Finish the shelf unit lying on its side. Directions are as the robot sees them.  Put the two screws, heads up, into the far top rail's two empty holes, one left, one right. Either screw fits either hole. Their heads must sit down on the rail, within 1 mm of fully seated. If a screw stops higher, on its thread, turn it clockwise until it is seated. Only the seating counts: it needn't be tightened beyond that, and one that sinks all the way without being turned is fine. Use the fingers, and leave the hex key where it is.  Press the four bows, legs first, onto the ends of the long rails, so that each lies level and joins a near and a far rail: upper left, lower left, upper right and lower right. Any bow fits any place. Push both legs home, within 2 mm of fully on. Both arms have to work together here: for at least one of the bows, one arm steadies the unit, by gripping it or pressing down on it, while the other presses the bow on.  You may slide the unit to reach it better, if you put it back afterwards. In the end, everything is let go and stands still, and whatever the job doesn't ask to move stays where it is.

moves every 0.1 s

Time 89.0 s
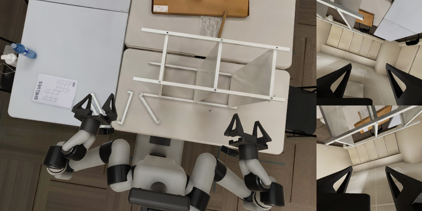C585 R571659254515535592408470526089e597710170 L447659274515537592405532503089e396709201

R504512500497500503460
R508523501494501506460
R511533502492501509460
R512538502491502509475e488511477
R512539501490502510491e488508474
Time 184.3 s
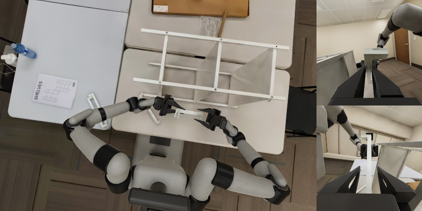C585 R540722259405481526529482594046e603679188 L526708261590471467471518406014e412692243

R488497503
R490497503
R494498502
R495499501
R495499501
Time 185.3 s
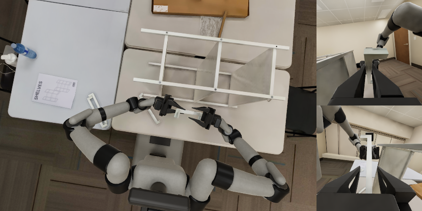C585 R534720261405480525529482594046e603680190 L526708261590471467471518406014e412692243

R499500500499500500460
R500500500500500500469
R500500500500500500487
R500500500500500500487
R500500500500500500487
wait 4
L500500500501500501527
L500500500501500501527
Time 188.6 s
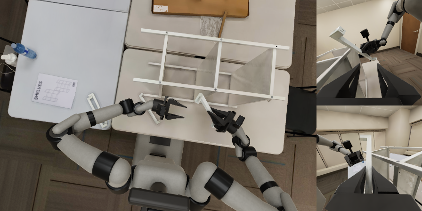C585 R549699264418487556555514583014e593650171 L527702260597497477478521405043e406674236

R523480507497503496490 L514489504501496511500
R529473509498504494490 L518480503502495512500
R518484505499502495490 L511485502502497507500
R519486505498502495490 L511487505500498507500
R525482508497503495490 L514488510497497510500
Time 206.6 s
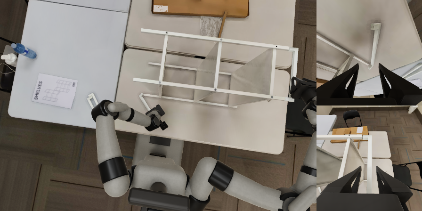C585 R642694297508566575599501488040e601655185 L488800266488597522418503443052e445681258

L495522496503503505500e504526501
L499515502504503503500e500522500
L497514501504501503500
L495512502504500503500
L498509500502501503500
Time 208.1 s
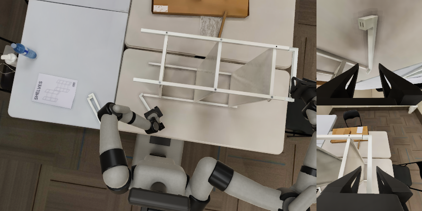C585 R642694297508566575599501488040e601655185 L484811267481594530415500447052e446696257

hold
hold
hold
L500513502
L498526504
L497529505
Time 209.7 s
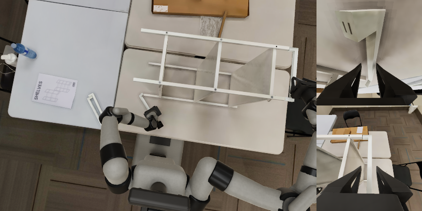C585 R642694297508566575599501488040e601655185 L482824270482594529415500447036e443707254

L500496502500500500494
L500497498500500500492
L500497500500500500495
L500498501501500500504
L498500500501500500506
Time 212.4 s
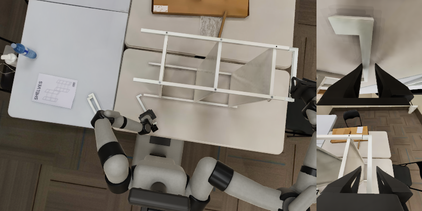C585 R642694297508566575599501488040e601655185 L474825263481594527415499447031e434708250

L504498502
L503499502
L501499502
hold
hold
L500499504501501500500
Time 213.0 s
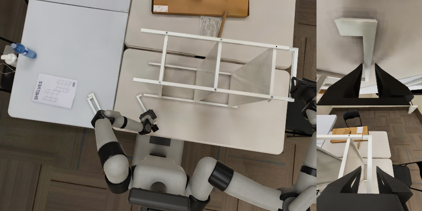C585 R642694297508566575599501488040e601655185 L475825264482594528415499447031e435708251

L499498507501503500500
L500497508502505499500
L500498506501504499500
L498502503
L497505501
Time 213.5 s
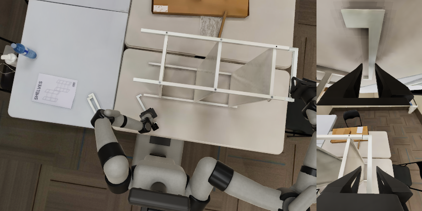C585 R642694297508566575599501488040e601655185 L475824267484594530413501450031e435707251

L497504501501500500469
L498502500500501500469e496504497
L499502499500501500483
L497502498500500500487
L497502497499500500487
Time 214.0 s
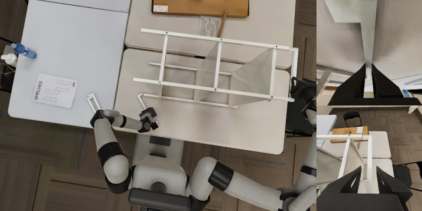C585 R642694297508566575599501488040e601654185 L475824268484594532413502451014e434707251

L498502496499500500487
L497502497
L498502497
L498502497
L498502497
L498502497
L498502497
L498502497
L498502497
L498502497
L499501498
L499501498
L499501499
hold
L499501498
L499501498
L499501499
hold
L499501498
L499501498
hold
R489493499500496501500 L499496499
R478487498500491502500 L499491499
R469482497500488501500 L500482501
R467480497500487501500 L500475504
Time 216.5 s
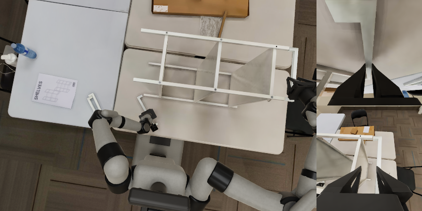C585 R633690296497566575600504501040e599650183 L475821265485595529413501452014e432705251

R469483498500487502500 L500473508
R472487498500488501500 L496479522502503500490
R472490497501488501500 L487487535502507502490e489482500
R471490497501487502500 L483490543503508502490e489482499
R483492498501492501500 L489491532503505501490
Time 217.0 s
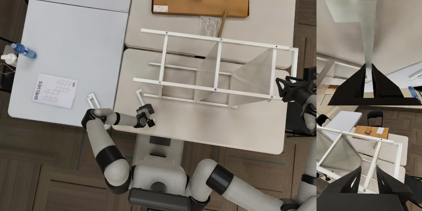C585 R619684295479565572597508522040e596646180 L471815275486594530409499459014e428696251

R482493499501492500500 L492492529502507501490
R476495498501489501500 L493492534501510500490
R472494498501487502500 L489489545503510500490
R483495498501492501500 L492488536504506500490
R483497498502492500500 L492493531502507500490
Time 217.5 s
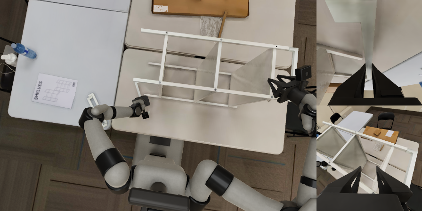C585 R609682294466564569593509536040e595644179 L466812288488594533405499470014e428691252

R477498498502489501500 L493496533500511499490
R472498498501487502500 L488495543501511500490
R483497499501492501500 L495493531502508500490e501499501
R482498499502492500500e497496499 L500496530503508499490e503504502
R476499498503489501500 L497503531501511499490
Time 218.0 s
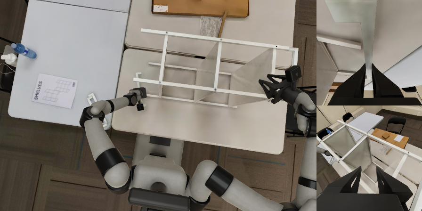C585 R597680294453560564584509554040e594643178 L462812303496594533401500488014e429691253

R472502497502487501500 L488507536500512500490
R483503498500492501500 L495502525501507500490
R482503498501492501500 L503503525502507499490
R477504498502489502500 L505509529501511498490
R471505497502486502500 L497512538502511499490
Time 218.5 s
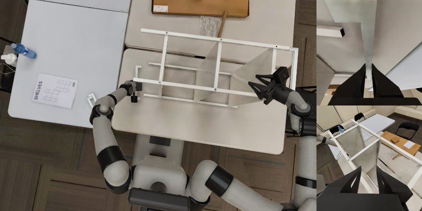C585 R588681292442558558575508566040e594643178 L457816315500594533400500502014e436697256

R482504498501491501500 L500508522501507500490
R477505498501490501500 L507508514501506499490
R468506498503486502500 L511510516501507498490
R469507498502487502500 L505508517501505499490
R471507498502488501500 L512506507500503499490
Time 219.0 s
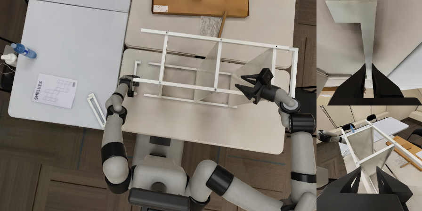C585 R574683291430555546558507581040e596647180 L453822325503594535401499511014e450708257

R467506497503486501500 L521506501e510507500
R467506497503486502500 L522504501e504504500
R469507497502487501500 L511502500
R466507497503486501500 L501498503
R465507496503486502500 L499497504
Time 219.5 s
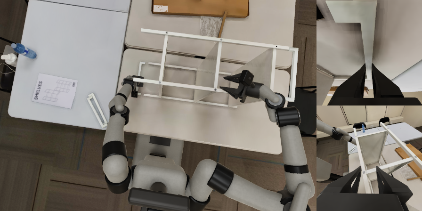C585 R558686290420552531538504592040e600654184 L460824325506594534401502513014e452710257

R467508496502487501500 L500496504
R469506497502488501500 L500497504
R472504497502490501500 L499496505
R478505497501492501500 L501497504
R483503497501494501500 L502497504
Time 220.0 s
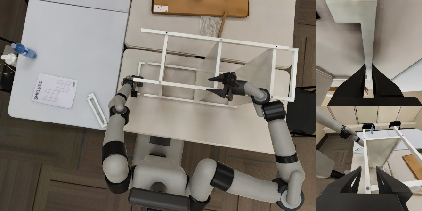C585 R545688288416550519522501598040e604665190 L459824325505594534401501513014e452710257

R487502498501495501500e504521509 L502497503
R489503498500496500500e504520508 L503497503
R490504498499496501500 L504496504
R491505498499497501500 L504496504
R492502499500497500500 L504496504
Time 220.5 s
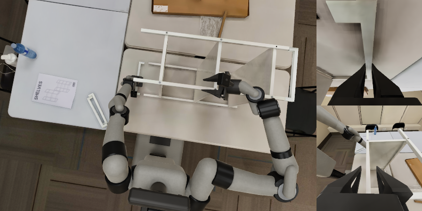C585 R541690288415550514516500599040e605672194 L459824325505594534401501513014e452710257

R492502499 L504496504
R492500498501497501500 L503496504
R493499498 L503497504
R496500499 L502497504
R498501499 L503496504
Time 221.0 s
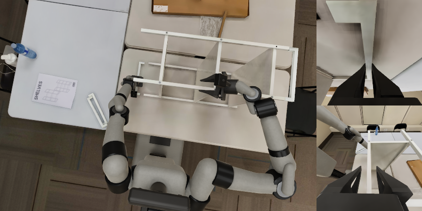C585 R538690287414549512514500599040e605674195 L459824325505594534401501513014e452710257

L503497504
L503496505
L503497504
L503497504
L503497504
L503497504
L504497504
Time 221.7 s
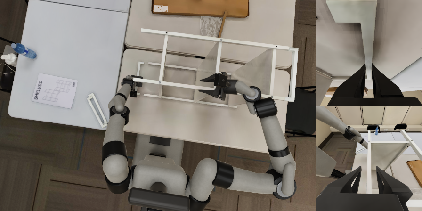C585 R538690287414549512514500599040e605674195 L458824325505594534401500513014e452710257

L504497503
L505497503
L504496504
L505496504
L505496504
L504496504
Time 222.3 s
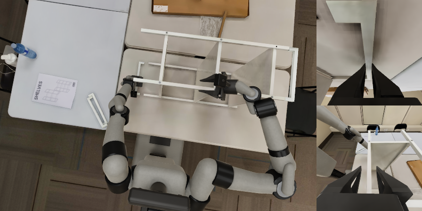C585 R538690287414549512514500599040e605674195 L458824325505594534401500513014e452710257

L504496504
R493509501499500495500 L505499502
R488517501498500491500 L506500500
R485513501499499493500 L505499501
R489507503501499494500 L506499501
R491507503500500495500 L504500501
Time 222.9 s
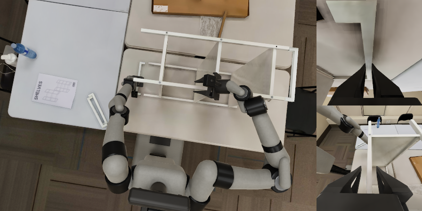C585 R533698287420560509512501599040e605678199 L460824324505594534401501513014e452710257

R491506501500500495500 L504500500
R493504501500500496500 L504500500
R495502502500500497500 L504501500
R497502502 L504501500
R497502501500501498500e498494502 L503501500
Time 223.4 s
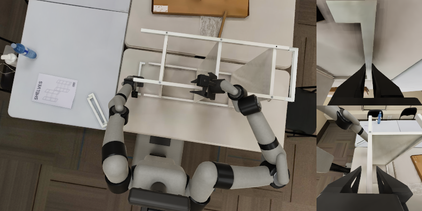C585 R530701287424564509512501599040e604679202 L460824324505594534401500513014e452710257

R496504501500501497500e498493503 L503501501
R497502502500501496500 L503501501
R499500503 L504501499
R499499501500500500460 L503501499
R500499501500500500460 L504501500
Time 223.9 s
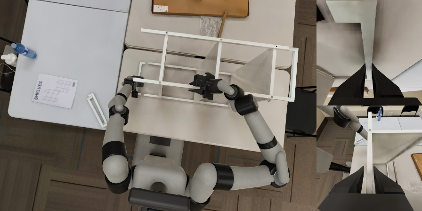C585 R529702288426567509513500599020e603678203 L460824324505594534401500513014e452710257

R500499501500500500475 L504501500
R500499500500500500487
R499499499500500500486 L502501500
R500499500500500500486 L502501500
L502501500
L502501500
hold
L502501500
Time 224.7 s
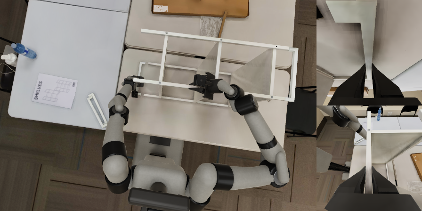C585 R529702288426567510513500599015e603678203 L460824324505594534401500513014e452710257

L502501500
L503501499
L502501498
L502501498
L502501499
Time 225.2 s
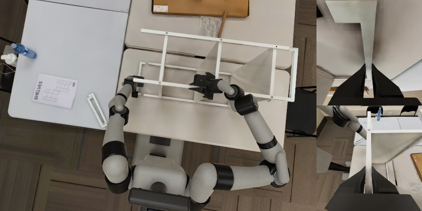C585 R529702288426567510513500599015e603678203 L460824324505594535401501513014e452710257

L502500499
hold
L502501499
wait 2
L504501498
L507501498
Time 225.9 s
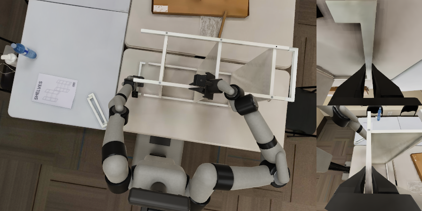C585 R529702288426567510513500599015e603678203 L460824324505594535401500513014e452710257

L507500498
L508500498
L509500498
L508500499
Re499492498 L510500498
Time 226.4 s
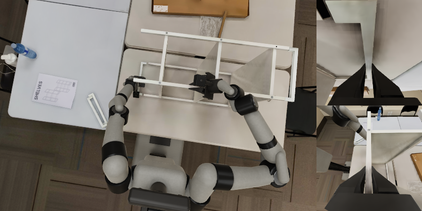C585 R529702288427567509513500599015e603677203 L463824324504594535401500513014e452709257

R499500499e499491498 L512500498
R497500499500500501490 L514500498500501498490
R496500498499499502490 L516500497499501496490
R494500497 L520500497499503496490
R494501496499499502490 L522500497499504495490
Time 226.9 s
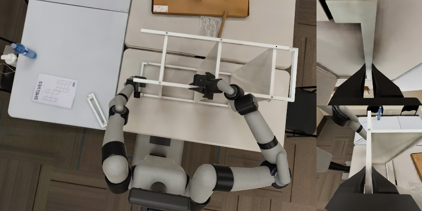C585 R529702288427568509513500599015e603676203 L464824324505594535401501513014e452709257

R495501496499499502490 L523500496499502496490
R494501496499498502490 L523500496499499496490
R494501495499498503490 L523500496499500496490
R494501495499498503490e499494498 L523500495499503495490
R494501496499498502490e499492498 L522500496499504495490
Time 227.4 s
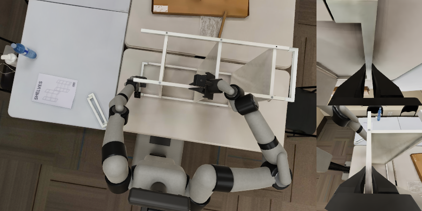C585 R529702288426567509513500599015e603675203 L465824324505594535401501513014e452709257

R494501496 L522500496499505496490
R496501497 L514500497500502498490
R497501497499499501490 L511500498
R498501498 L509500499500500498490
R498501498 L509500499
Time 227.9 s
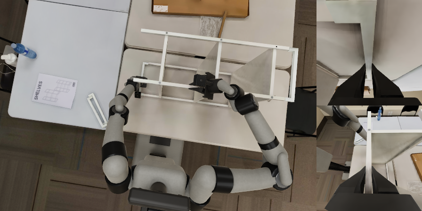C585 R529702288427567509512500599015e603673203 L465824324506594535401501513014e452709257

R498501498499500501490 L506500499499500499490
R499501499 L504501499
R500500500500500500490 L502501499500500500490
Re499493498 L502500499e496500500
Re499493498
hold
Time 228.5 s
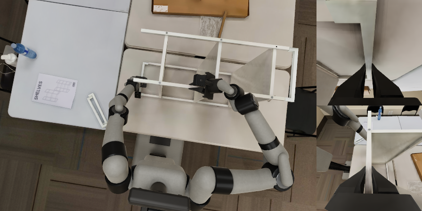C585 R529702288427568509512500599015e602672202 L465824324506594535401501513014e451709257

hold
L502501499
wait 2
L501500500
hold
L501500500500500500527
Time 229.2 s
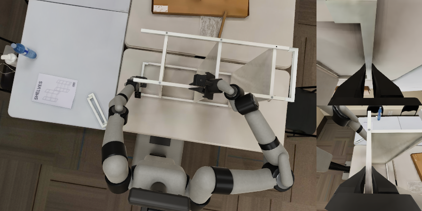C585 R529702288427567509512500599015e602671202 L465824324506594535401501513016e451709257

L500500500500500500527
L500499500500500500522
L500497503501500500505
L500496505
L496496505
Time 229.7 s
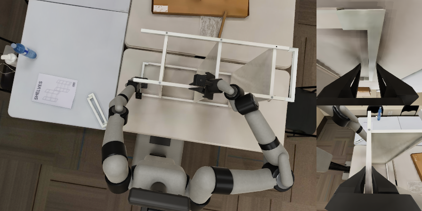C585 R529702288427567509513500599015e602671202 L467825322507594534401503514039e450709257

L497496505
L496491503
L496486502
L493474498
L491461500
L479469495502497501500
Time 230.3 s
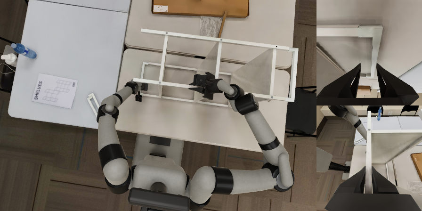C585 R529702288427567509513500599015e602671202 L468817317509594533401504514040e440702256

L467482491503495502500
L459492484502493503500
L471496488501495503500
L476493492502495502500
L475491489503495501500
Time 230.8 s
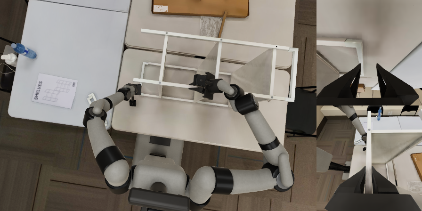C585 R529702288427567509513500599015e602671202 L456815308504594535400502507040e429695253

L467491483503494502500e471488485
L470494491502495503500e479492489
L472494492503495503500
L473493487503495502500
L466493480503493503500
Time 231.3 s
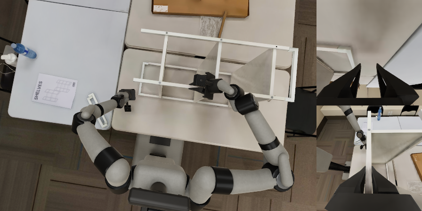C585 R529702288427567509513500599015e602671202 L447813301500593538400501500040e420691248

L471494491502495503500
L475493492502495502500
L474492489503493501500
L465491483504492502500
L470494490503494503500
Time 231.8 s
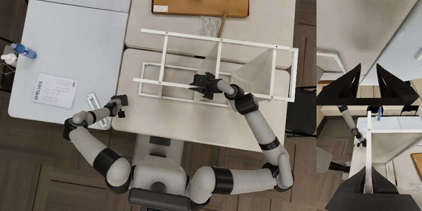C585 R529702288427567509513500599015e602671202 L432812290493591540401497489040e412687241

L474494491502494502500e487494487
L474492489503493501500
L464492483503492502500
L471497485501494503500
L474496488501494501500
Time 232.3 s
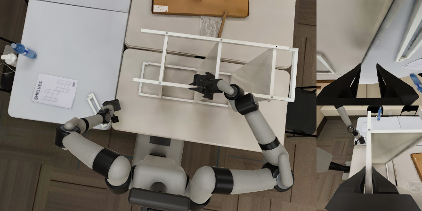C585 R529702288427567509513500599015e602671202 L420810283487590541402495478040e407684235

L476493487501493499500
L466493482501491499500
L473495488501493501500
L477496486499494500500
L477495484498493497500
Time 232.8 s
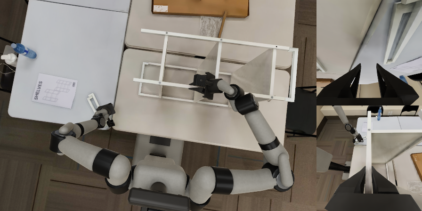C585 R529702288427567509513500599015e602671202 L410808275485591539405498468040e404681231

L466494479497491497500
L474496486498493500500
L476497486497494499500
L476497483496493497500e492494487
L471496480495493498500e492493486
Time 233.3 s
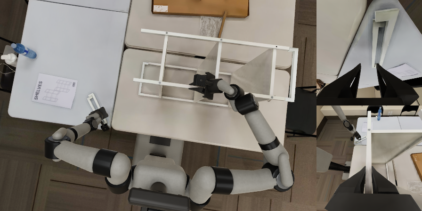C585 R529702288427567509513500599015e602671202 L398807266485593532410500457040e401678226

L473496481496494499500
L482498485496496498500
L485498490497496499500
L484497492498496500500
L488497494498497499500
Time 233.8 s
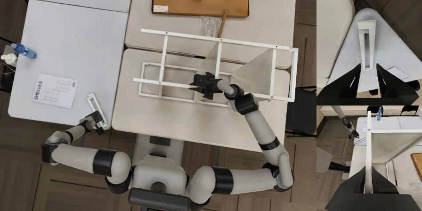C585 R529702288427567509513500599015e602671202 L392807259486596525413500451040e399677223

L490498495
L492500501
L494503503
L496504504
L499506505
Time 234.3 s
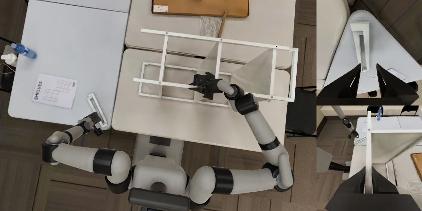C585 R529702288427567509513500599015e602671202 L389808257485596524413499450040e399678223

L499504506
L498501505
L498498504
L498498505
L499498505
L498498505
L499498504
L499497505
L499498504
L498498504
L498497505
L499498504
L498498505
L498498505
L498509508
L498518511
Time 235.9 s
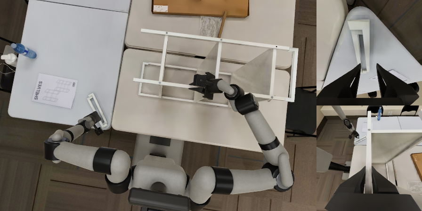C585 R529702288427567509513500599015e602671202 L389812259485596524413499450040e400681225

L500519508
L501515505
L497512506
L497510508
L499508506
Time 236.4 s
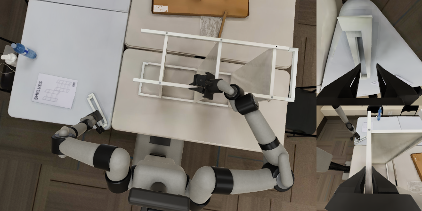C585 R529702288427567509513500599015e602671202 L388819260485596523413499450040e401688228

L499505505
L498504505
L498504506
L498505507
L499503506
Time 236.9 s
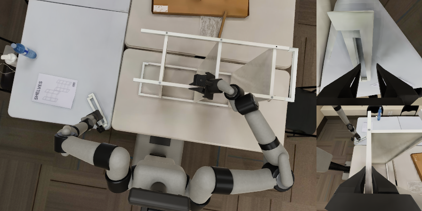C585 R529702288427567509513500599015e602671202 L388822262485596524413499450040e402692229

L499502505
L499501505
L499500505501499500460
L499499504501499499460
L499499504501500500475
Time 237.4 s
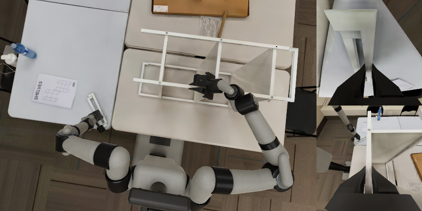C585 R529702288427567509513500599015e602671202 L388823262486596524413499450014e402693229

L499498504501500500487
L499499504500500500487
L499499504500500500487
L499498504
L499498504
L499498504
L499498504
L499498504
L499498504
L499499503
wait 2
